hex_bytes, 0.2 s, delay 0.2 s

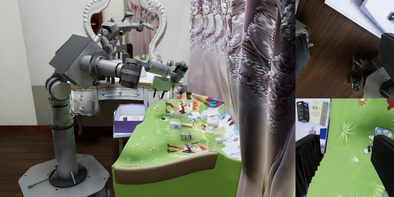R 79 659 1860, -22 92 33, 98 21 6, 52. L -323 640 2182, -1 100 -1, 60 0 -80, 72. Camera 852, 0 34 94, 100 0 0

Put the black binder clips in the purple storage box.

7CA84687C7B97ED7CF455800800800800800800001
